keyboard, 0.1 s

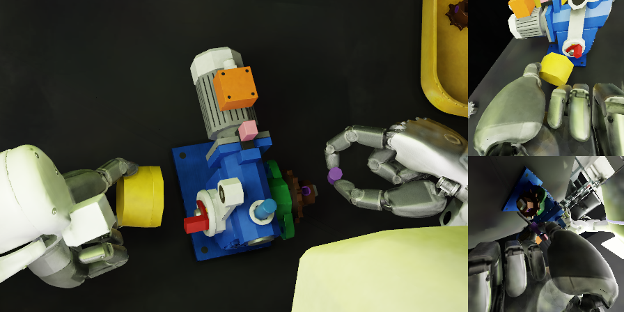R 310 760 230, -74 65 -15, 22 2 -98, 11, tips -43 -88 194, -40 -105 194, -22 -77 100, -1 -79 92, 17 -86 81. L 79 807 200, 83 34 45, -1 80 -60, 62, tips -53 64 199, -54 139 200, -20 76 100, 0 78 94, 19 84 83. Camera 900, 23 93 30, 97 -24 0

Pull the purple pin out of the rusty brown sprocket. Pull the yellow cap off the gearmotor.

R> d9 f7 w5 i2 q1 l7 x11 L> a7 r4 w17 i5 e5 j2 x43
